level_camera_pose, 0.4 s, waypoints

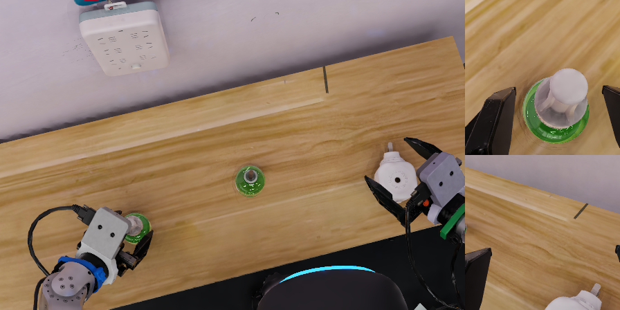R 227 944 223, -64 35 68, 73 1 68, 79. L -150 1014 141, 40 65 64, 86 -2 -52, 54. Camera 1067, 0 97 24, 100 0 0
R557736306436535568573501568079 L463753285540565564586498448054

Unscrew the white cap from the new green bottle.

R557736306436536568573501568079 L463753285541565565586498448053
